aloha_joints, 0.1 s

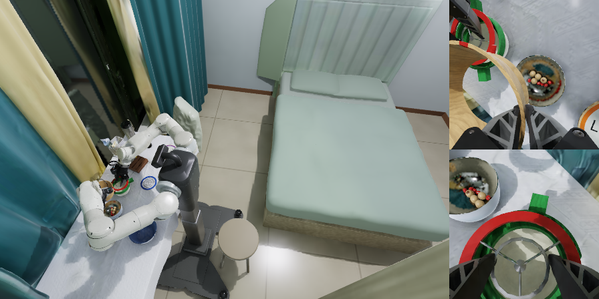R joints -12 -43 -7 -96 72 41 7, 481 -67 102, 31 46 -83, 83 -56 0, 57. L joints -29 -43 34 -102 -14 -4 -56, 456 120 216, 19 -24 -95, -58 75 -31, 3. Camera -374 658 1519, 10 -62 -78, -99 -16 0
[-0.497, -0.759, 0.590, -1.788, -0.249, -0.067, -0.969, 0.04, -0.210, -0.747, -0.115, -1.668, 1.249, 0.716, 0.127, 0.69]

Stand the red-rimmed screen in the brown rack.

[-0.497, -0.759, 0.590, -1.788, -0.249, -0.067, -0.969, 0.00, -0.176, -0.727, -0.161, -1.704, 1.286, 0.697, 0.098, 0.19]
